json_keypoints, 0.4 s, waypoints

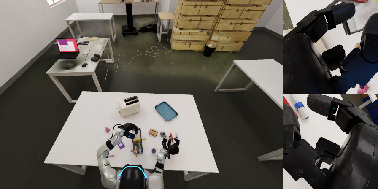R 319 -307 81, 88 -10 -47, 9 -92 37, 22, tips 5 70 130, 4 100 126, -40 44 61. L 313 21 169, -31 -43 -85, -82 57 1, 22, tips -2 -71 130, -2 -98 132, -41 -42 56. Camera -64 -54 1088, 67 3 -74, 4 -100 0
{"right": {"points": [213.8, -295.3, 137.0, 317.3, -288.0, 73.4, 321.2, -326.6, 89.0], "thumb": [5.2, 70.2, 130.2], "index": [3.7, 100.1, 126.0], "middle": [-40.1, 44.5, 60.9]}, "left": {"points": [350.4, 72.7, 270.9, 296.0, 33.3, 169.3, 330.2, 9.3, 168.9], "thumb": [-2.3, -71.2, 130.3], "index": [-2.0, -97.7, 132.0], "middle": [-40.8, -41.9, 55.8]}}

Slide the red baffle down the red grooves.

{"right": {"points": [216.1, -292.0, 136.5, 319.2, -282.4, 71.4, 323.9, -326.7, 90.1], "thumb": [5.4, 71.6, 129.8], "index": [3.8, 99.4, 125.8]}, "left": {"points": [350.7, 72.7, 270.2, 293.3, 35.4, 168.7, 332.8, 7.4, 168.2], "thumb": [-2.2, -72.0, 130.1], "index": [-1.8, -97.0, 131.7]}}
